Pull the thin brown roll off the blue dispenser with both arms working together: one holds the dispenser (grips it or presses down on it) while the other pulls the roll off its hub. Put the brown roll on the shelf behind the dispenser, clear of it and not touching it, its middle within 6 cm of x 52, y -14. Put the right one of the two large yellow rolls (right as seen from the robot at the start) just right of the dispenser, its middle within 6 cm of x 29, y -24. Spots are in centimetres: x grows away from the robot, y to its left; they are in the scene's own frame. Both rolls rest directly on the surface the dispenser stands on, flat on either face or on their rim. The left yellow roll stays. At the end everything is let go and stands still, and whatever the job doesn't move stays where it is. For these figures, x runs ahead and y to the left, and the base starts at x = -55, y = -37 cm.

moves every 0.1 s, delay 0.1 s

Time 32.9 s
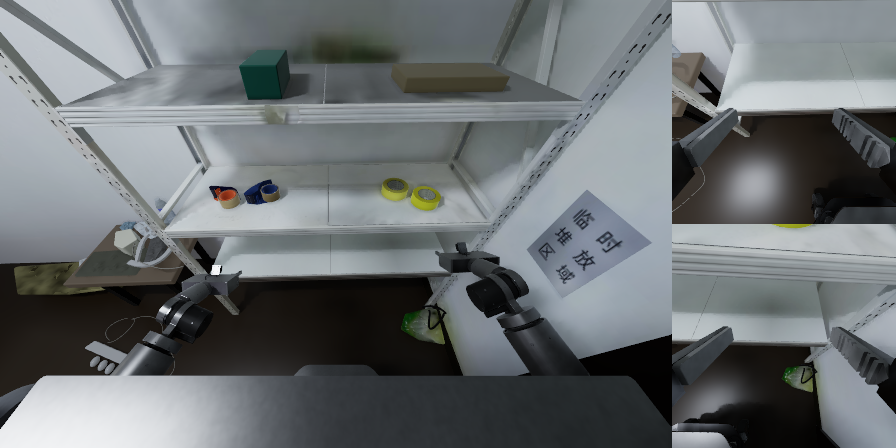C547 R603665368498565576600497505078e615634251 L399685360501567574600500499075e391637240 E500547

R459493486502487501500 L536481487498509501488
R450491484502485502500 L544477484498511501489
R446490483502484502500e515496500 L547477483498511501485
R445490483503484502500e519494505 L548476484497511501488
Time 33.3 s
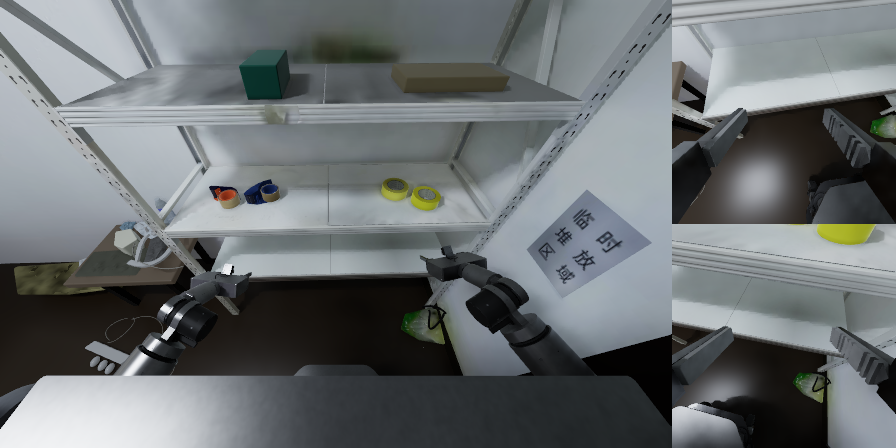C547 R580661361477562575596500529078e620633248 L418675353512569571598501482054e393638240 E500547

R446491482503483502500 L548475484497511501486
R445490482502483502500 L548475483498511501488e506501513
R445489483502483502500 L548475483498511501485e506500517
R445488483503483502500e510492520 L549475483498512501488
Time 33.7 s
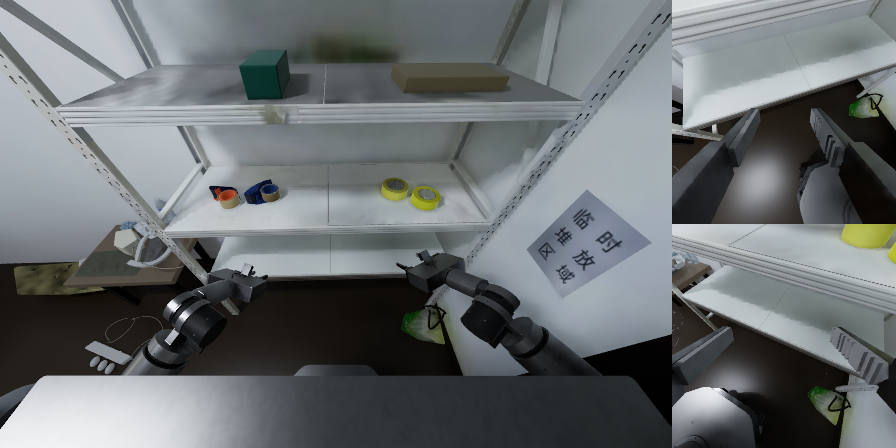C547 R559657354460558571587501549078e624631251 L437666346522572565595501468037e398638244 E500547

R445488482503484503500e511490525 L548474484498511501486
R446489483503483502500 L549475484497511501488
R446490483503484502500 L549475484497511501487e516493529
R447489484503484502500 L546475485498511501489e514492530
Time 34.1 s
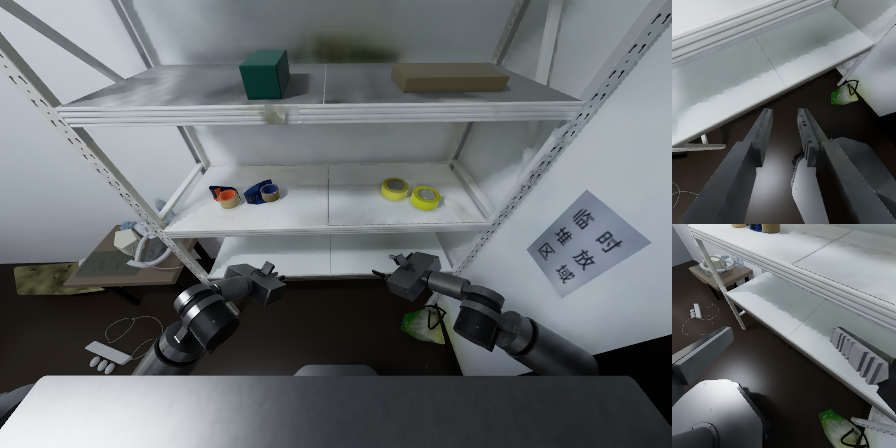C547 R536651347441553560572501570078e626628260 L459655339531575558588501452017e406637252 E500547

R455491486502486502500e499486531 L538479488499510501493
R465492489501490502500e502485531 L532483490499507500500
R478496493502493500500 L520489493499504500495
R486497496501496500500 L512493496500503500500e501496511
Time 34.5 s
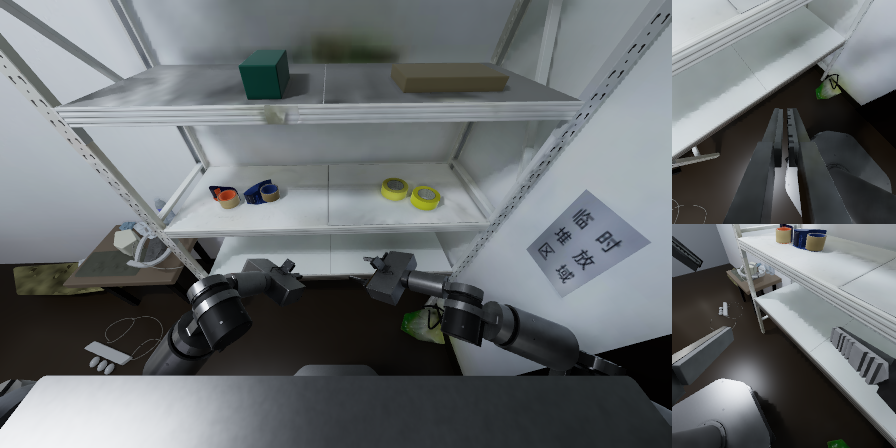C547 R516647341428549549557501582078e624623271 L475646333538577552580500440000e413633262 E500547

R493499498e502494510 L505498498e496498509
Re505495507
hold
hold
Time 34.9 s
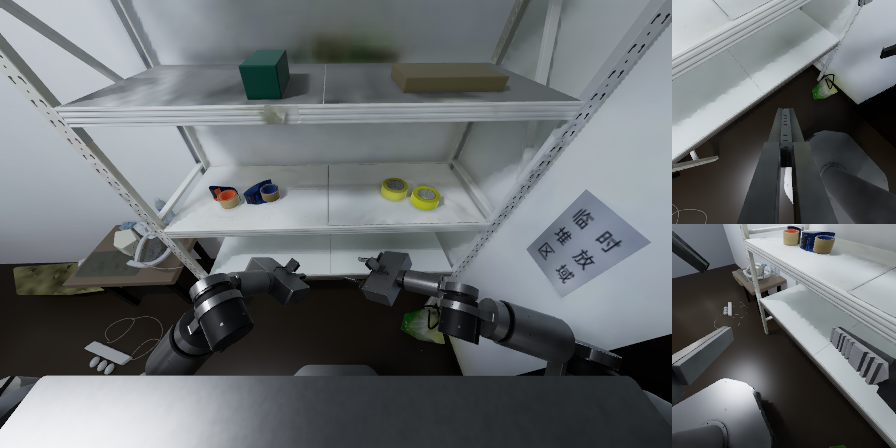C547 R514647340427549547555501583078e623622274 L477645333539577551579500439000e414632264 E500547

B505502501
B509504502
B514506503
B517507503
